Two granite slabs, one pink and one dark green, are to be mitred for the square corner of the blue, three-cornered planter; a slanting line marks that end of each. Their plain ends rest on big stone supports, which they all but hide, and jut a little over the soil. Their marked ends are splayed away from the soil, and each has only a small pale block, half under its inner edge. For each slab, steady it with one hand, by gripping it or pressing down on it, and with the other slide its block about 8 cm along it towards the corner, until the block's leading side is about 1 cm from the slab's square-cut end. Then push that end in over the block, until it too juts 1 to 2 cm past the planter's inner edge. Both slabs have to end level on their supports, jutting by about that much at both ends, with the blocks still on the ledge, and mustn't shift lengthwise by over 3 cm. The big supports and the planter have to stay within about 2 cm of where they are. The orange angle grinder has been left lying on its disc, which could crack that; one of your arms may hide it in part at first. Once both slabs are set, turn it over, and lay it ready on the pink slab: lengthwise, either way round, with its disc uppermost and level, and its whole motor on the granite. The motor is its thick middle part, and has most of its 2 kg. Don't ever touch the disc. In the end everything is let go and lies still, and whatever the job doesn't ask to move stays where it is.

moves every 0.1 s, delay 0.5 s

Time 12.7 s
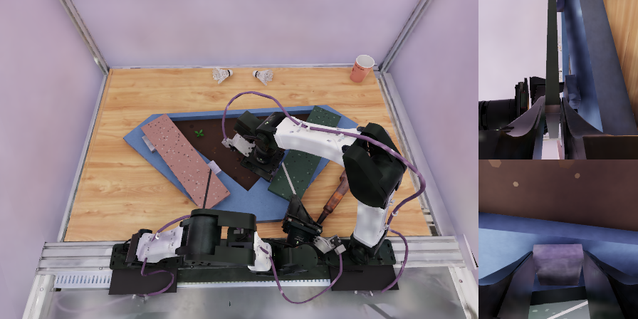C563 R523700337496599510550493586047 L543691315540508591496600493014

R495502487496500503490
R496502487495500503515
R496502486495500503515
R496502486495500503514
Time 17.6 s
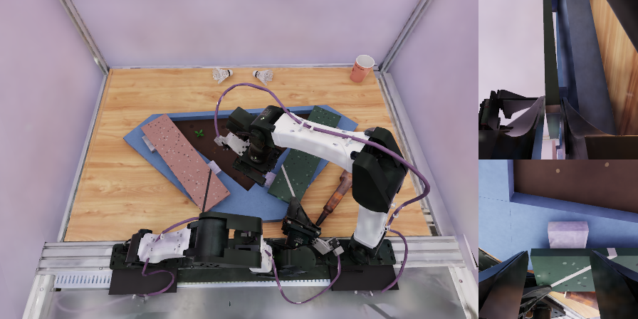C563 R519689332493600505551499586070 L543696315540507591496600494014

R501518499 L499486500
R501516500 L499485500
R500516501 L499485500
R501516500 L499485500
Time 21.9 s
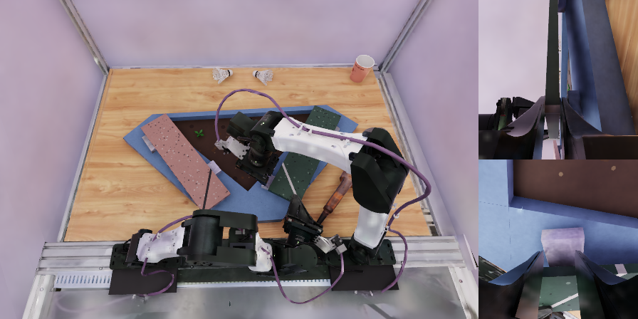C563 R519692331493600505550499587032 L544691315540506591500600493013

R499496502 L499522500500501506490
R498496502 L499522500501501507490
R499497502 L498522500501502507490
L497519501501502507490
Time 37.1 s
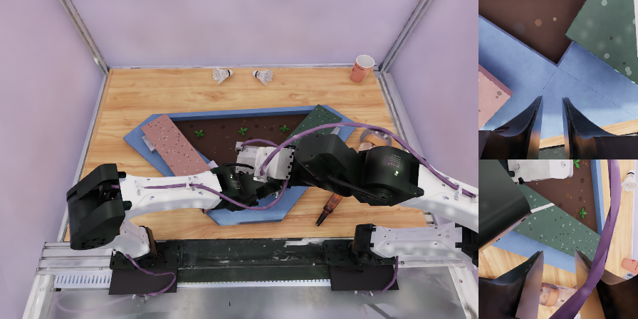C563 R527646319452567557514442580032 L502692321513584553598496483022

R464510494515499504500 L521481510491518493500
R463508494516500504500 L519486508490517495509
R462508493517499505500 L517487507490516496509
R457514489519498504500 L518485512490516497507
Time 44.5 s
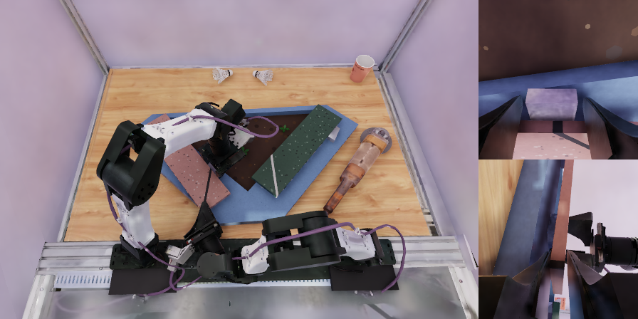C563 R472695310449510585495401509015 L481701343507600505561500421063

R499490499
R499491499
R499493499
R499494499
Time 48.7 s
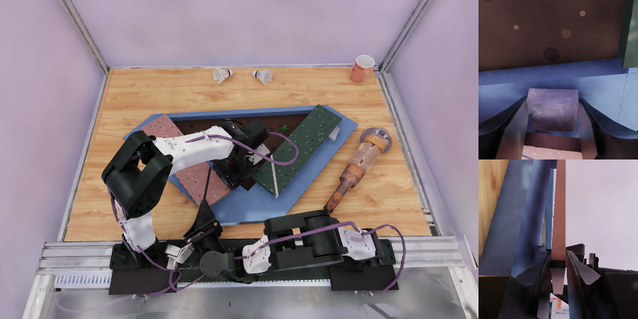C563 R472692310448507585496400506013 L491701332503599510561506421047

L504502487495500496515
L505501488495501497500
L505501488495501497500
L505501488495501497500
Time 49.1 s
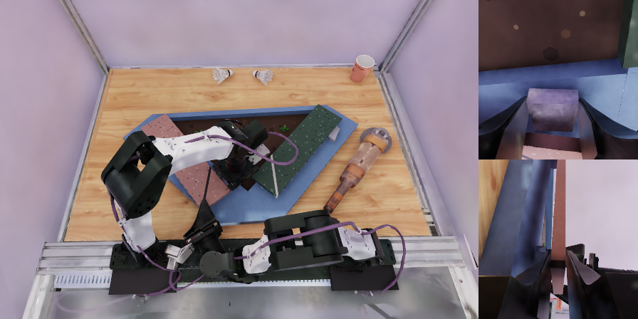C563 R472692310448507585496400506013 L491701331503599511561506421048

L505501488495501497500
R500501500 L505498488494501497500
R500503500 L506495488494501497500
R500506500 L506489489494501497500
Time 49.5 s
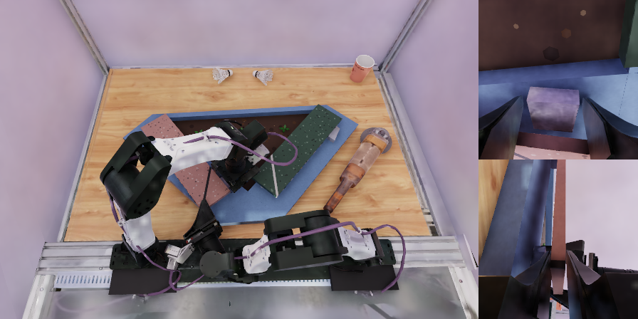C563 R472692310448507585496400506013 L491701331504599511562506422061

R500509500 L507483489495501497500
R500511500 L508478492496501497500
R500513500 L509475496498501497500
R500515500 L508475498498501497500
R500516500 L507477498499500497500
R500517500 L506479498
R500517499 L506479498
R500518500 L507478499
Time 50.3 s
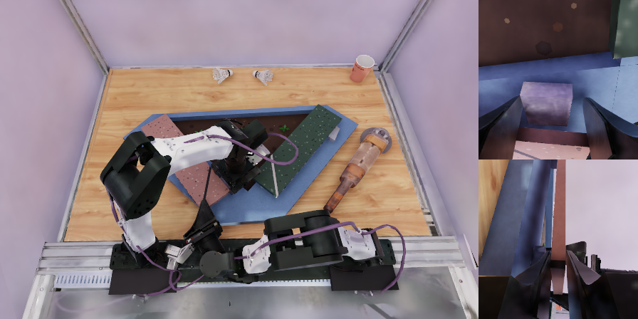C563 R472692310448507585496400506013 L492699330504600507562503421062

R500518500 L508479499
R500518500 L506483498
R500517500 L505486497
R500516500 L504489496
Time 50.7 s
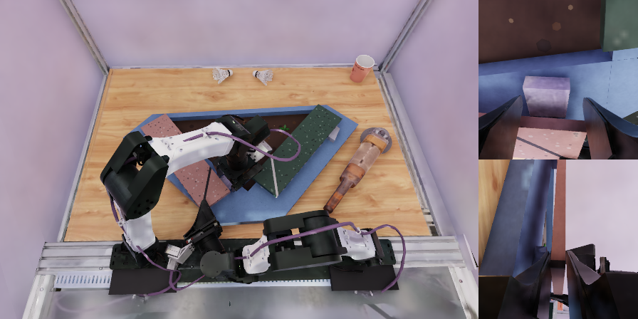C563 R472692310448507585497400506013 L493696330505600507562503421062

R501516500 L505489497
R501516500 L505489497
R501515500 L506489498499501497500
R501510500 L505490498
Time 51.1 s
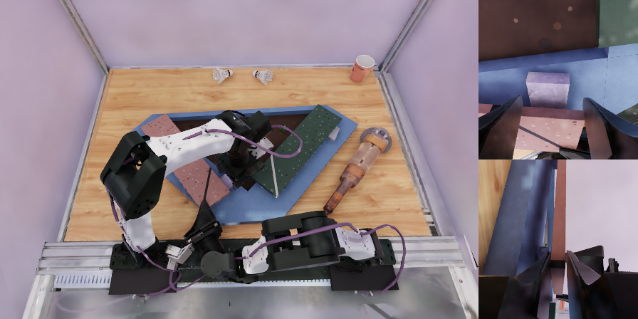C563 R472693310448506585498400506013 L494693331505600508562503422062

R501505500 L503493498
R501503501 L501496498
R501503500 L500497499
R501503500 L500497500
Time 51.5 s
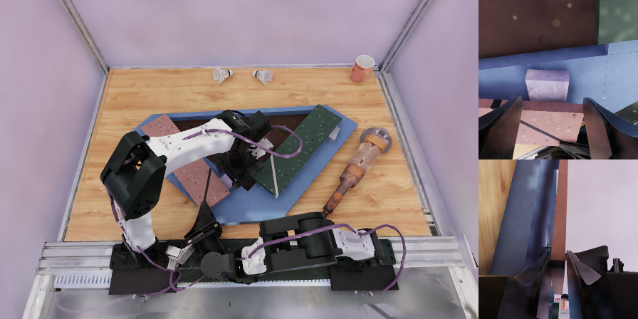C563 R472696310448506585498400506014 L494693331505600507562502421062

R501503500 L500497501
R501503500 L500498501
R501503500
R501503500
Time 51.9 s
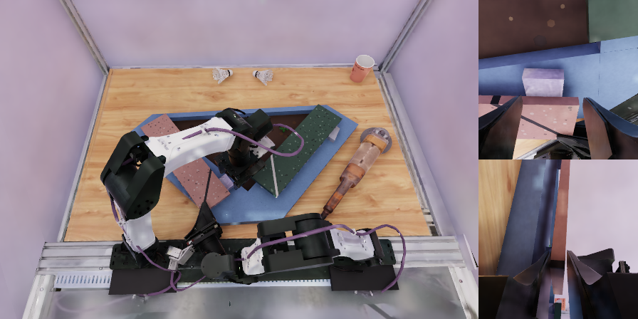C563 R472696310448506585497400506014 L495692330507600505562500421062

R501503500
R501503500
R501503500
R501502500499500499521 L499500501500499500500
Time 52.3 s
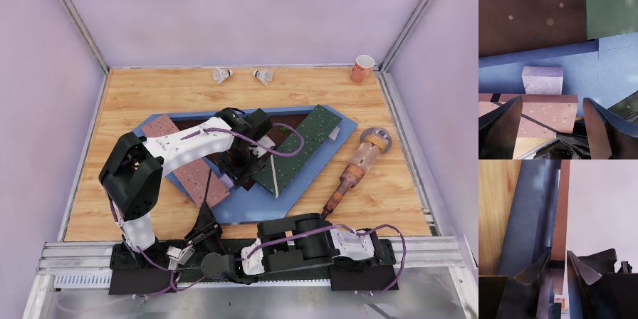C563 R472696310448506585497400506014 L495691330508600506562500421062

R501501500499500499521 L499498502501497499500
R501502500497500497519 L500497503501495499500
R503506501495500495500 L499496503502494498500
R503507498495499494500 L500495504502493497500
R503506496496499495500 L500495505502492497500
R503504492497498497500 L500496506502492496500
R502503488498497498500 L499497507502491496500
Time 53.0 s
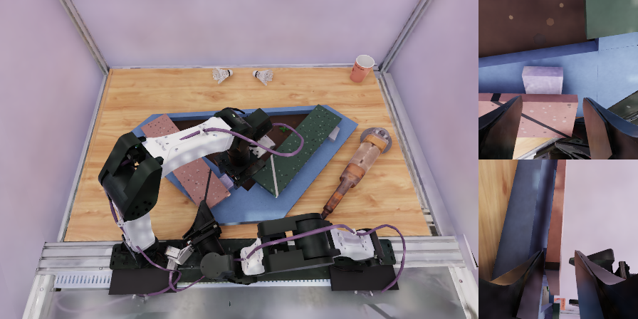C563 R471695310448506585498400505033 L495690330508599506562500422062

R502503486498497498500 L498498508503490496500
R501502482499496498500 L498498509503490495500
R501499480499496499500 L498499509503490495500
R500498479499495499500 L498500510503490495500
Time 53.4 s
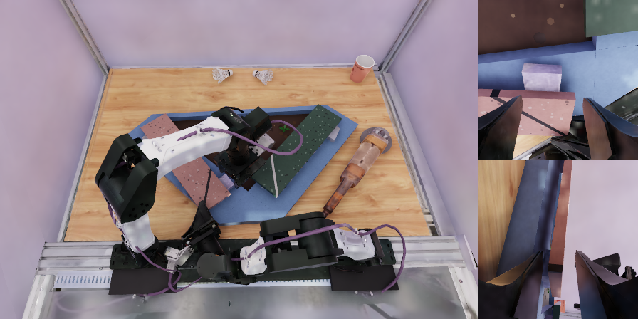C563 R471696310448509585495400508033 L495689330510599508565500424062

R500497481499496500500 L498501510502490495500
R500496482499496501500 L498501511502490495500
R501494483499496501500 L498501511503491494500
R500494482499496502500 L498500510503491494500
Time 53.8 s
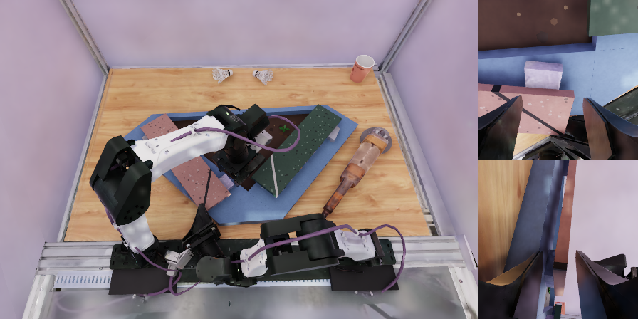C563 R470697306445511583493401509033 L495686331513599511570499428062

R507489482494499507500 L498500510503491494500
R514484482488503512500 L498499511502491493500
R520478483483506517500 L498500511502491493500
R524471486480509521500 L497501511502491493500
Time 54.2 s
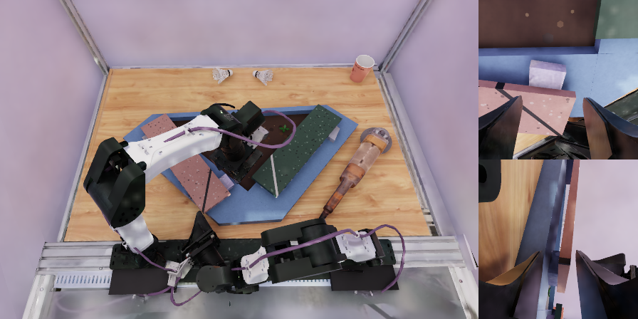C563 R469698301442512580491401509033 L494685332515598514575498433062

R526472491480512523500 L497500511502491493500
R528479496480514521500 L498500511502492493500
R527487500482515520492 L498500512502492493500
R524488502482515519492 L497501512502492493500
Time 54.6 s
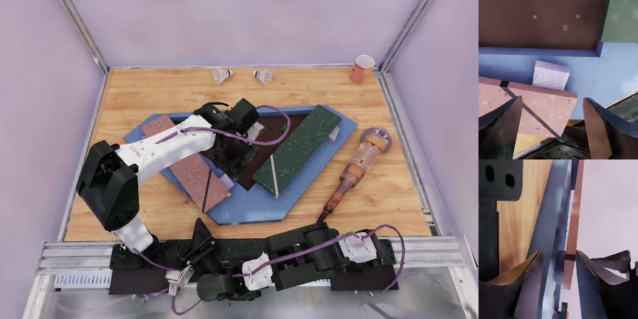C563 R470698296439516578495401516033 L493684334518597517578496438062

R517484504482515521489 L497501513502493493500
R512479505482516523494 L497501513502493492500
R509477508482517524492 L497500514503493492500
R508478509482517524495 L497501514503494492500
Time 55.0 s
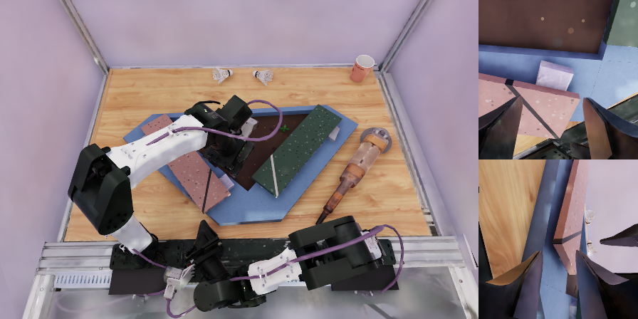C563 R473691293442520579514407534032 L492683335521596519581493442062

R507481512483518522492 L498501515503494492500
R506482513483518522495 L498501516502494492500
R501483510483518522493 L498502517502495493500
R499485508483518521500 L498502517502495493500
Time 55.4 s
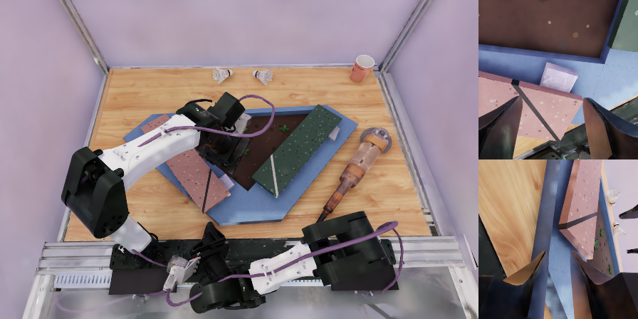C563 R476691292448527581535420549020 L490682337525594522584489447062

R495488507483518521495 L498503517503496493500
R494494507483518519500 L498503517503497493500
R493504507483518517493 L498503518503497493500
R493512507484518515500 L498503520503498493500
